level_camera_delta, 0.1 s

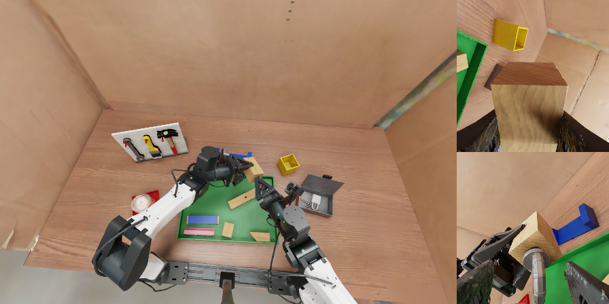R 123 647 228, -37 24 90, 50 86 -3, 65. L 80 668 295, 90 35 27, 25 -90 35, 48. Camera 881, 1 87 48, 100 -1 0

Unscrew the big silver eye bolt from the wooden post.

R500503499499499500501 L500500500500500500456
